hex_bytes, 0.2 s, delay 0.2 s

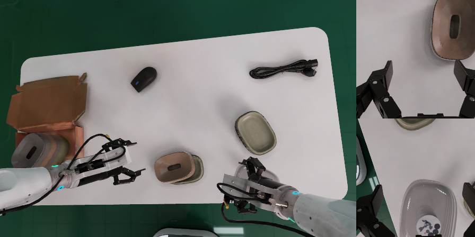R 55 795 -83, -37 93 8, 23 0 97, 103. L -251 786 -13, 46 87 17, 35 0 -94, 83. Camera 894, -15 98 14, 99 16 0

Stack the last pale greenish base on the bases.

8008008008008008000008AC8D88E17708057EE000
